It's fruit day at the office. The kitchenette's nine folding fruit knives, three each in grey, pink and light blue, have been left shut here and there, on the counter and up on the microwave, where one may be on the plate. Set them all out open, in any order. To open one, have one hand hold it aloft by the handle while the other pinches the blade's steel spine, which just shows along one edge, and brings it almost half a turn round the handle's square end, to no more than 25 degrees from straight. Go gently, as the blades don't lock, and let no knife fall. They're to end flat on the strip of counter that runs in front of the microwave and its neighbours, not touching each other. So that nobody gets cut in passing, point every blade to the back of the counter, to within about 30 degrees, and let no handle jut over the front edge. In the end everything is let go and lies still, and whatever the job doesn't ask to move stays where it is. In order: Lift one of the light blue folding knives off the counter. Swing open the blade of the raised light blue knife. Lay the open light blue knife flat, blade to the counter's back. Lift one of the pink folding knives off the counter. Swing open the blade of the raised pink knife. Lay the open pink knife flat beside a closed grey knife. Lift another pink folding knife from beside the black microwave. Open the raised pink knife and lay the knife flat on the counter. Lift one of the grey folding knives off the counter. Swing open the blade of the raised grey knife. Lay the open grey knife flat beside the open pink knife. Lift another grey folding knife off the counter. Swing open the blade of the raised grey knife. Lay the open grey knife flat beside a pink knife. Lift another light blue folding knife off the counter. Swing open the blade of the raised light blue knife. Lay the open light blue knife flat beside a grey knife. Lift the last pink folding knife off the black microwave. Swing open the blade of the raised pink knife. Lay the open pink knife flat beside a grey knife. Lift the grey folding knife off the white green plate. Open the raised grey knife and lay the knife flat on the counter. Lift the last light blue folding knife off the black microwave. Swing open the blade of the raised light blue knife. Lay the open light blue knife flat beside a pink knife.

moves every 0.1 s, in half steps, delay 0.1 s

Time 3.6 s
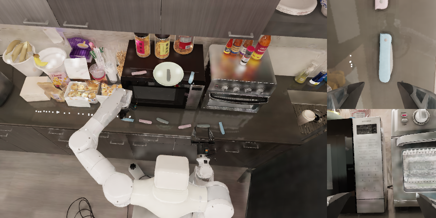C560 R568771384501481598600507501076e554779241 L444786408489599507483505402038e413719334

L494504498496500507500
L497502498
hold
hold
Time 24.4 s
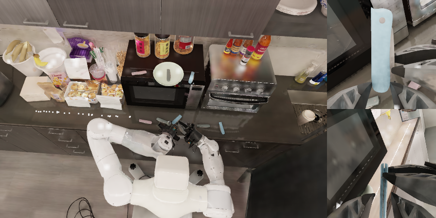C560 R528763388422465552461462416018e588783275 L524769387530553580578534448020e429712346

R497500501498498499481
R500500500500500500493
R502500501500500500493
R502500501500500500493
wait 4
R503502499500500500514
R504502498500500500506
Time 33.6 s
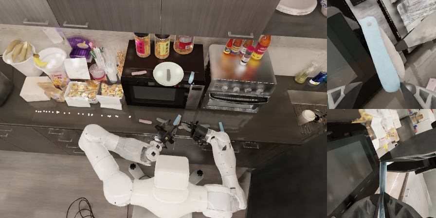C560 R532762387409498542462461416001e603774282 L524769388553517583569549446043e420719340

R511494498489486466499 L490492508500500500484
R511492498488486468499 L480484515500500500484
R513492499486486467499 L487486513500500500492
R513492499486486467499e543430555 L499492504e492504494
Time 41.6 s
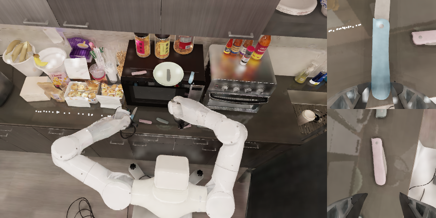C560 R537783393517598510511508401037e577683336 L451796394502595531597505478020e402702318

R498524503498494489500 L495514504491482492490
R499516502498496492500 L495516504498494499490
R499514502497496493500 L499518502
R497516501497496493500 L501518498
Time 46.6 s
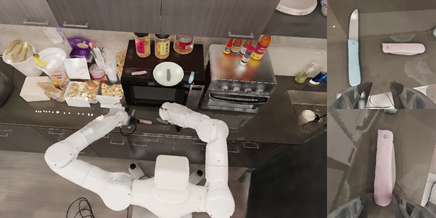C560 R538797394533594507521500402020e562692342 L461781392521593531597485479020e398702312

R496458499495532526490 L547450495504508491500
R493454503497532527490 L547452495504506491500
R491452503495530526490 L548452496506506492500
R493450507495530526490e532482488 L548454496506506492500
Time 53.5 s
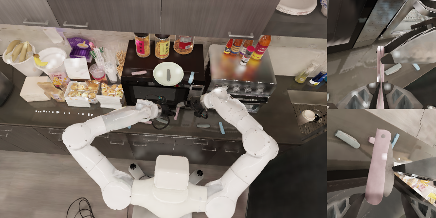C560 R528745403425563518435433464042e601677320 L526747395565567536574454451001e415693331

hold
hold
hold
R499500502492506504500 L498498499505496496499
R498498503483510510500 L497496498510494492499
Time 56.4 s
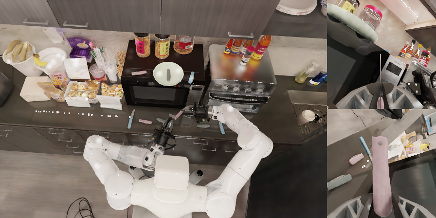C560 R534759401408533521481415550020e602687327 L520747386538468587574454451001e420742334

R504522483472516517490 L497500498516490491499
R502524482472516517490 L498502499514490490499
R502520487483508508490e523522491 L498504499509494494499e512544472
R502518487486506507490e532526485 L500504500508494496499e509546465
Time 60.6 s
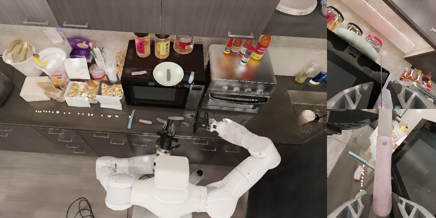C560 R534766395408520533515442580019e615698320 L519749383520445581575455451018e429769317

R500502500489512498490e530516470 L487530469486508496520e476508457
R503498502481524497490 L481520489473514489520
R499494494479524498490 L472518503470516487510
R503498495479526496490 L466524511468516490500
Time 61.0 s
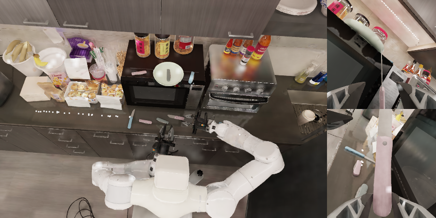C560 R535767395412526540523449583019e619699314 L516755378522455587569445453037e423769310

R508504496479526496490 L457528522466512494500
R507502497479526498490 L451528527467510495500e439442490
R511506498481526497490 L450528531468508498500e442446478
R511506495481524497490e515498474 L447528536468504500500
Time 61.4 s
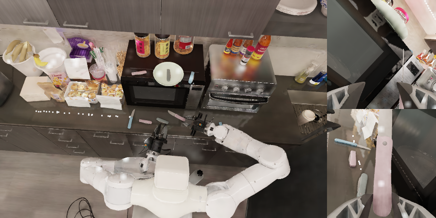C560 R537769395423537552539462584019e622696309 L507762384529478593563431464037e412757311

R507502497487514498490e512504482 L464512524481502499500
R506500499488514499490 L466516523480500501500
R513508499483522496490 L459530533469500503500e468466472
R507504497489516498490 L467514524481500504500e480484469
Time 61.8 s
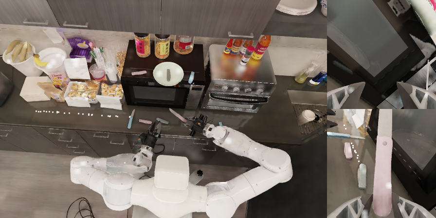C560 R540772395432545557550472582019e624695305 L498768390530497595563426478037e404748310

R508506496488516497490 L467510524482496502500
R517514497481524497490 L462526532469494503500
R517514497479526496490 L458522537467492507500
R517516497479526496490 L466520533468490508500
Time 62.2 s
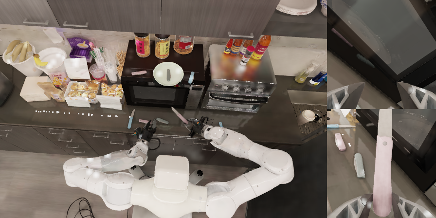C560 R543775394442555561562481576019e624694304 L490774396527518595566425495037e401743307

R515516496482526495490 L472518527468488508500
R515518496480526494490 L477518523468486508500
R513518494479524496490 L484516520469484506500e520518528
R514518497479524496490e494504513 L488516518469484506500e527524532
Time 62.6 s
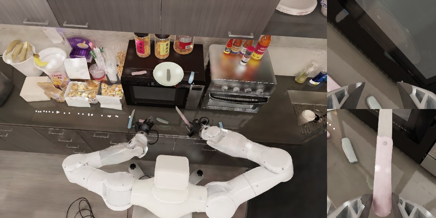C560 R547780393457567561576490564019e622692306 L484779402516543589570431520037e402741311

R517522497479526496490e493506517 L494514516471482504500
R514524497479526496490 L497512512472480505500
R514526497480526494490 L502512508469480506500
R513524499480526494490 L503512507471480504500
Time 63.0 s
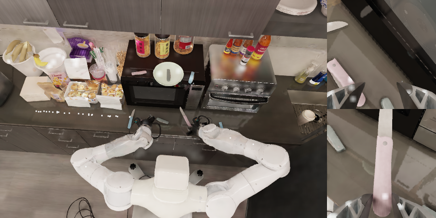C560 R551785392471578556587497549019e620692310 L482783404501563578568443545037e409745320

R513526499479526496490 L507510504473480504500
R512526501479526496490 L506512502472478505500
R510526499477526494490 L509510501472476505500e536384587
R507526500477524494490 L503510499471476507500e540370577
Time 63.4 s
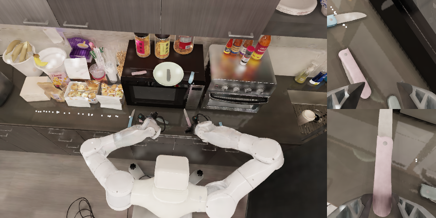C560 R553792391484587546595501531019e615691317 L484786404488578562560456567037e419740333

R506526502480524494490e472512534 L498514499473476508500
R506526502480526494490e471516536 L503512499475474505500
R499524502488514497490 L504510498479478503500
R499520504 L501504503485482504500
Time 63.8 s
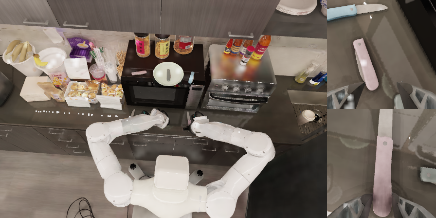C560 R555797390494594535599501514019e609692323 L485788403477587544550472582037e427722345

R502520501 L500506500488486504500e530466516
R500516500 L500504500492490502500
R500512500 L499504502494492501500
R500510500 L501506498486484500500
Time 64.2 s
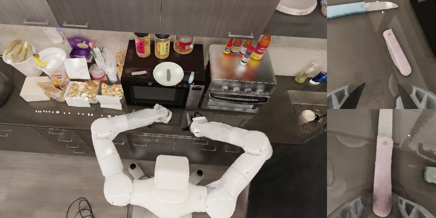C560 R555801391495594534599500513019e608694326 L486789403472590532541481589037e435715349

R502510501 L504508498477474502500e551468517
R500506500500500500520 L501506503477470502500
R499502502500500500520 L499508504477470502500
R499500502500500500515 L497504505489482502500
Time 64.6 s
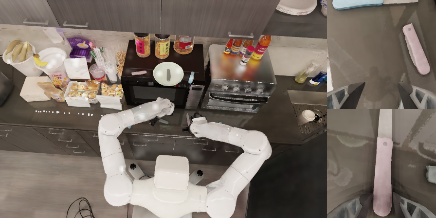C560 R555803391495594534599500513029e607695326 L487791402468594511524497597037e443710351

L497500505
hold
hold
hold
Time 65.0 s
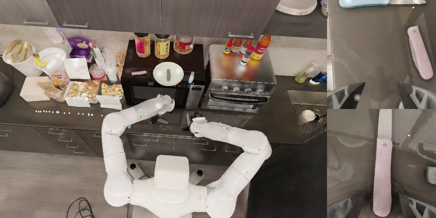C560 R555803391496594534599500512037e607695326 L486791403467594507520499598037e447709352

L495510518503510509516
L493518539507522519516
L493524543509526523509
L492522545510524521500e530530506
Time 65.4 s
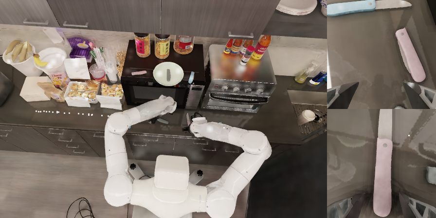C560 R555803391495594534599500512037e607695326 L486793408460590514530498595053e451710353

L492522545510524521500e528532505
L494522537507522519500
L498514525504514512500
L496512521505510511500
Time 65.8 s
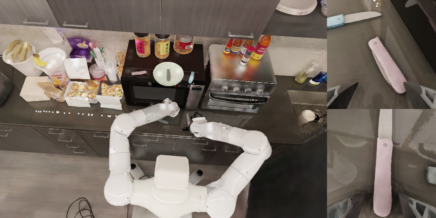C560 R555803391495594534599500512037e607695326 L484798416451583527546498589053e457715354

L495510526505512511500
L497512519502512511500
L495508518503510509500
L498506513503506507500
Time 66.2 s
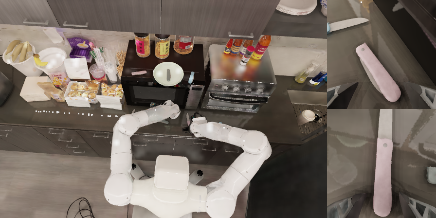C560 R555803391495594534599500513037e607695326 L484799420447579532552499585053e460716354

L498510506
L501514503
L497516501
L499512502
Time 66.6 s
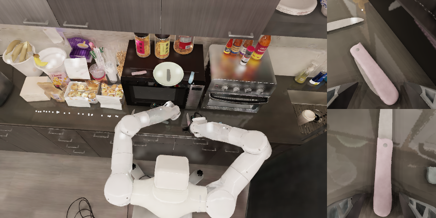C560 R555803391495594534599500513037e607695326 L483802421446577535554500584053e462718354

L499506502
hold
hold
hold
L499500502501502498484
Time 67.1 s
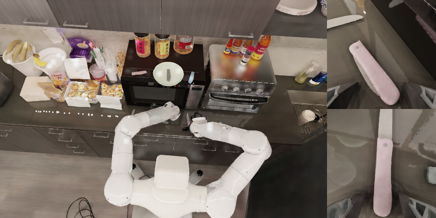C560 R555803391495594534599500513037e607695326 L483803421446577535554500584053e462719354

L499500502501500498484
L498500499500500500492
hold
hold
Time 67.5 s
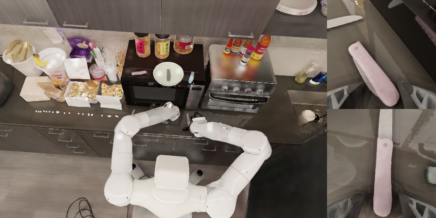C560 R555803391495594534599500513037e607695326 L483803421446577535554499584038e461719354

hold
L500500500500500500490
L500500500500500500490
L500500500500500500494
hold
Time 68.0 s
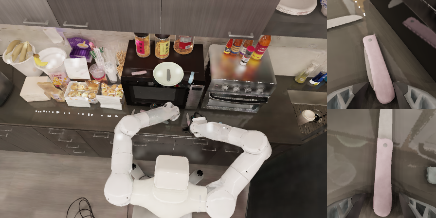C560 R555803391495594534599500513037e607695326 L483803421446577535555500584029e461719354

hold
hold
L500500500500500500493
L500500500500500500493
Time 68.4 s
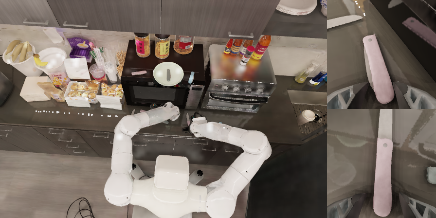C560 R555803391495594534599500513037e607695326 L483803421446577535555499584027e461719354

L500500500500500500495
L500500500500500500495
hold
L500500500500500500506
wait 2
L506492494500500500514
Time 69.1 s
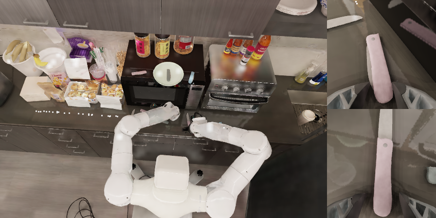C560 R555803391495594534599500513037e607695326 L483803421446577535555499584025e462719354

L513486492500500500513
L518482491500500500507
L519484489
L512490493
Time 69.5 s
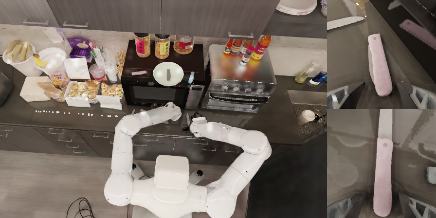C560 R555803391495594534599500513037e607695326 L485800420446576535554500584038e462717354

L504498498
hold
hold
L499502502500490500500
L498504503500482500500
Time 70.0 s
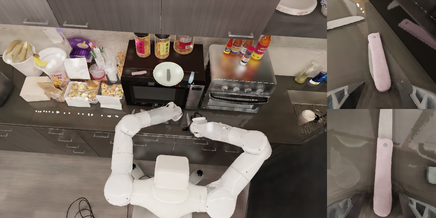C560 R555803391495594534599500513037e607695326 L486800420446576535553500585038e463717354

L497504505500480500500
L496504507500478500500
L498510503501486498500
L501512503
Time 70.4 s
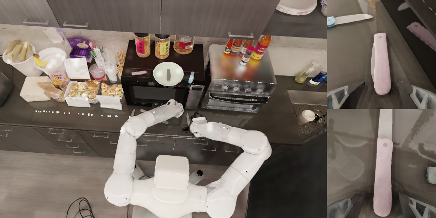C560 R555803391495594534599500513037e607695326 L485801420441576527542500591038e469720354

L500514500
L500512500
L502506501
hold
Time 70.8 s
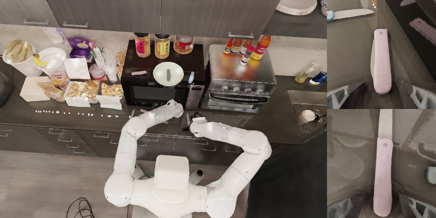C560 R555803391495594534599500513037e607695326 L485803420442577527541499591038e470721354

hold
hold
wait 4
L501504498500500500462
L501504498500500500462
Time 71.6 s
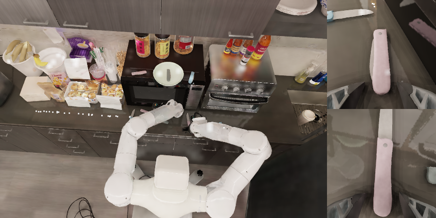C560 R555803391495594534599500513037e607695326 L485803421441577527540499591030e470722354

L501502498498500499477
L501502498498500499481
L501502498498500499481
L501502498500500500481
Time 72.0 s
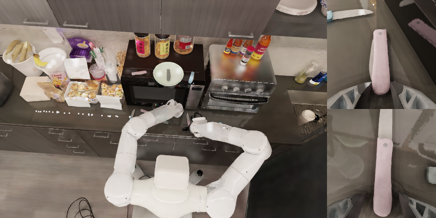C560 R555803391495594534599500513037e607695326 L485803421442577527541499591020e470722354

hold
hold
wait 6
R500472500 L501472498
R500444500 L501442498
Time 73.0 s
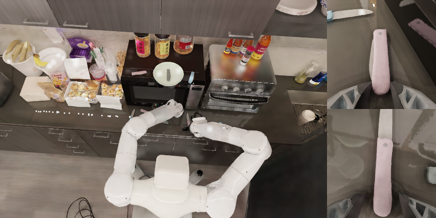C560 R554802391495594533599500513037e607695326 L485803420442577527541499591020e469721354

R498450506503492502500 L494446501501516498490
R498474503505484503500 L489472495501534498490
R501486498502484504500 L480486487501540498490
R498484499501484503500 L478484486504538501490
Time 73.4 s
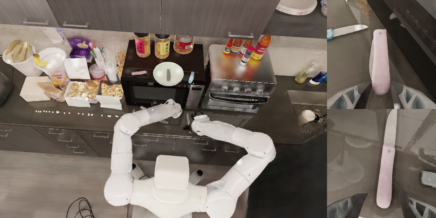C560 R554795391492594534598501519037e609692323 L485795420446577534551498586020e462713354

R497480501502482504481 L471488483508538503490
R496478502502482504481e519506482 L469490482511538502490
R496476499503484502490 L464490478512536503490
R490474501502484504500 L464490478513536506490
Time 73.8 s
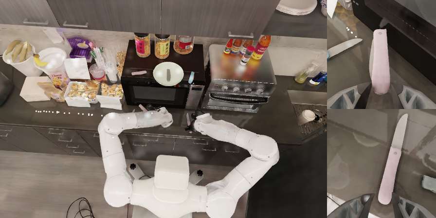C560 R553792390486594532595503532020e613692320 L480792418458574552573494568020e444707351

R490472501502482504500 L465492474514534507490e444464472
R491468506503482502500 L465490474516532508490e451466472
R491466503503482502500 L469488474518532512490
R488464504503482502500 L472490474520530513490
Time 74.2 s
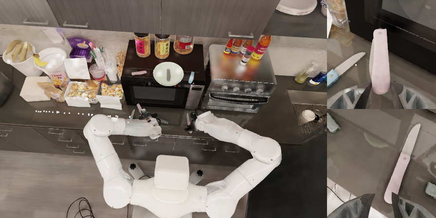C560 R551787389480593531589505544019e614691317 L473789414470565570588491546020e432701346

R488464504503484502500 L477488473520528513490
R486462503503484502500 L480486472519526515490
R486460503503482502500 L488482475520526516490e480498487
R485460504503482502500 L491482477522526517490e481504489
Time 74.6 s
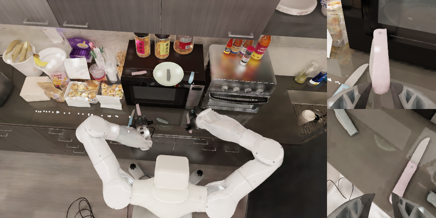C560 R548780388474592528582505558019e615689315 L469786408482548586598497522020e427696342

R485458504503484502500e486468496 L495482475521524519490
R482458505503484502500e482462495 L498478477520522521490
R487458506503484499500 L509474479522522522490e501508503
R485458504503484499500 L511476481522522522490e487522498
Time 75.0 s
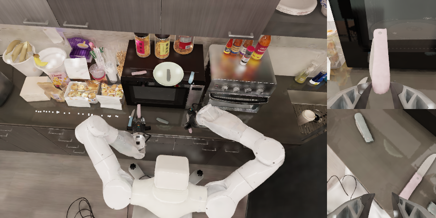C560 R544773388469592526574506567019e613685315 L468782404492533594600507506020e427695342

R479456505504482501500 L511476481522520522490
R478454504503482499500e475464498 L517472482520520523490
R481454504503484499500e471458497 L524474482520520523490e446546476
R483456508504484498500 L522472486520518523490e429556462
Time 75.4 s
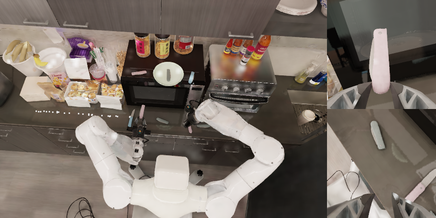C560 R540765387466592521565506576019e610680315 L472776401504516599597524492020e426699342

R481458507503484499500 L519468489520516523490
R478456504503484499500 L529466488522518524490
R477454506503484499500e466462497 L529470488521518526490e480512484
R475454505503484499500e459458497 L528470490518518527490
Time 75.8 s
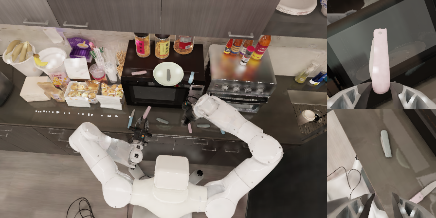C560 R536757388464592518555505583019e606676315 L478770397517503598588544483020e417707337

R480456508503486495500 L530466491518518527490
R478458507502484497500 L533468491518518527490e479500481
R474458507501484498500 L537470491517518528490e470506473
R473458508504484498500 L531470494517514528490
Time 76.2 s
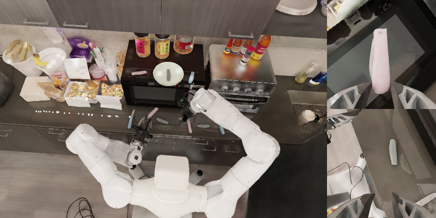C560 R530747388464592513543504590019e597668315 L486763395533494594572566479020e414706335

R471460507502484497500 L533468493517516528490
R471460507501484496500e453476505 L533472493516518530490e480488477
R470464509501482496500e448478506 L533474493516518530490e474490471
R473468511502484494500 L526472498514514529490
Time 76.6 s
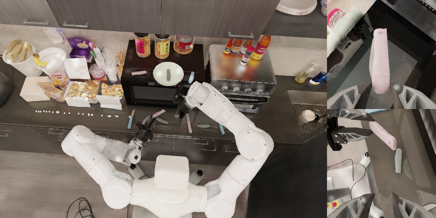C560 R523740388465593508532504595019e589665317 L494758393547492588552583480020e411703331

R476476510500484493500 L528474497515516532490
R473482508498484492500 L528478495515518532490
R473494508497486491500 L526482493512516532490e501458484
R476502508497486491500 L525482495512516532490e502456482
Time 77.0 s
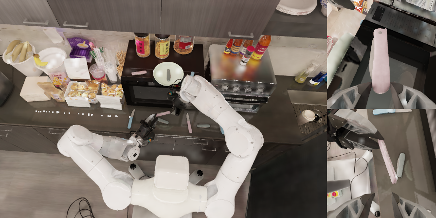C560 R519736389469595504522503598019e580663320 L499754393557495582532593483020e411696329

R481516507493488488500 L521482497512516532490
R487526506492490487500 L518486498511516534490
R491532503494494494500 L512490496507514529490
R493530503 L507494497507510522490
